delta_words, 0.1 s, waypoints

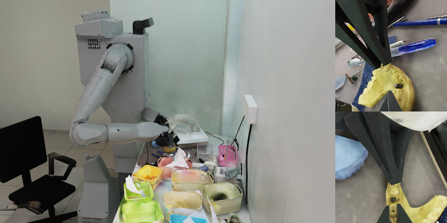R -14 832 1699, 5 71 70, 100 0 -7, 6. L -9 849 1745, 13 30 -94, -78 62 9, 0. Camera 883, 0 34 94, 100 0 0

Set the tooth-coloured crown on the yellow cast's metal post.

R down 3 away 4 tipaway 0 close 2 L right 0 tipaway 0
